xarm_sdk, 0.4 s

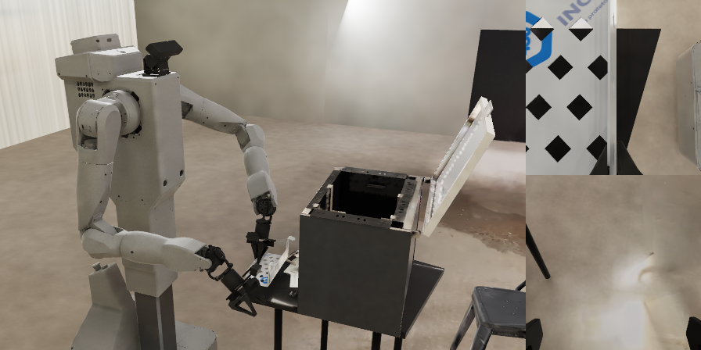R 589 -279 107, 78 -6 -62, 2 -99 13, 89. L 469 26 82, 2 -50 -87, -100 0 -3, 3. Base. Camera 1067 -1492 1030, -33 88 -34, 93 35 0
right.set_servo_cartesian([589.4, -279.3, 107.0, 168.0, -50.8, 10.7])
right.set_gripper_position(842)
left.set_servo_cartesian([468.7, 26.0, 82.3, -178.2, -29.9, -91.2])
left.set_gripper_position(31)
base.move(0.0, 0.0, 0.0)

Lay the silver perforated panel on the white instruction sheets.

right.set_servo_cartesian([589.4, -279.5, 107.0, 167.9, -50.8, 10.7])
left.set_servo_cartesian([471.7, 25.5, 57.7, -178.2, -29.9, -91.7])
left.set_gripper_position(0)
